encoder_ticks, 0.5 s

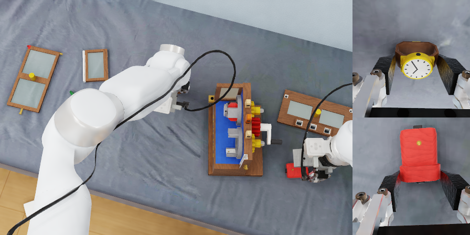R joints -8 58 -59 56 -2 -7 -55, 490 -192 19, -4 15 -99, 97 26 0, 46. L joints -3 -75 85 -34 50 -30 22, 625 218 18, 26 2 -97, -7 100 0, 47. Camera 85 59 1417, 31 9 -95, 27 -96 0
1961,2711,1376,2681,2029,1963,1421,46,2019,1194,3019,1658,2617,1703,2297,47

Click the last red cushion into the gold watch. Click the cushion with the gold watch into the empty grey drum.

1993,2665,1383,2768,2034,1921,1381,0,1962,1257,3006,1527,2589,1708,2369,1
